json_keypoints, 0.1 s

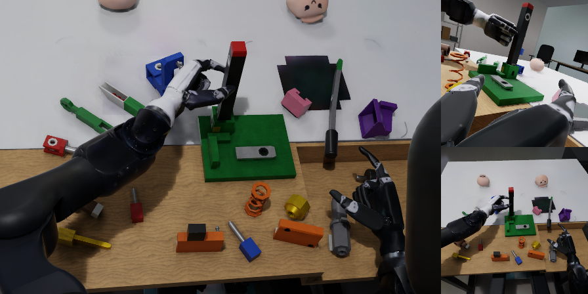R 429 -175 82, 54 82 19, 77 -57 26, 87, tips -2 76 172, -6 180 180, -16 93 120, -33 96 122, -55 97 120. L 579 36 159, 5 -98 -17, 100 5 3, 23, tips 0 111 158, 0 159 168, 8 104 106, 27 105 107, 46 109 110. Camera 3 195 849, 53 -16 -83, -9 -99 13
{"right": {"points": [364.0, -272.9, 58.6, 387.4, -144.0, 67.8, 470.3, -205.4, 96.1], "thumb": [-2.5, 75.9, 172.2], "index": [-6.2, 179.6, 180.4], "middle": [-15.5, 93.1, 120.0], "ring": [-33.3, 95.6, 122.2], "little": [-54.8, 96.7, 119.6]}, "left": {"points": [572.6, 153.8, 178.9, 600.3, 36.7, 159.3, 557.1, 34.7, 158.0], "thumb": [-0.5, 111.5, 157.9], "index": [-0.2, 158.7, 167.6], "middle": [8.4, 103.7, 106.2], "ring": [27.1, 104.8, 106.9], "little": [45.7, 109.1, 109.5]}}

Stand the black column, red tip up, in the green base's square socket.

{"left": {"points": [571.0, 151.9, 175.2, 588.0, 35.1, 151.1, 568.1, 34.1, 150.5], "thumb": [-0.5, 111.1, 158.1], "index": [-0.2, 157.9, 167.5]}}
